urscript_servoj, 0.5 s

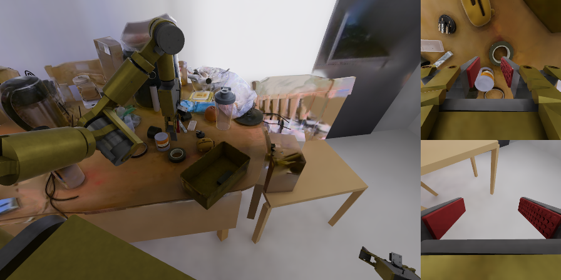R joints -102 91 -104 100 -21 -45 -159, 553 -434 -235, 72 -4 -69, -2 -100 4, 83. L joints -150 -83 121 -81 -40 129 34, 529 377 96, 0 0 -100, -96 -29 0, 37. Torso joints 54. Base. Head 24 42. Camera 53 23 578, 68 30 -66, 41 -91 0
servoj([-1.7787, 1.5814, -1.8200, 1.7440, -0.3617, -0.7831, -2.7690]) # right
rq_move(0) # right
servoj([-2.6176, -1.4530, 2.1154, -1.4212, -0.6960, 2.2510, 0.5910]) # left
rq_move(140) # left
set_torso([0.054])
set_base([0.000, 0.000, 0.0000])
set_head([0.4129, 0.7309])

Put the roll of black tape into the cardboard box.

servoj([-2.5886, -1.4532, 2.1246, -1.4297, -0.6914, 2.2325, 0.5898]) # left
rq_move(143) # left
set_base([0.000, 0.000, 0.0009])
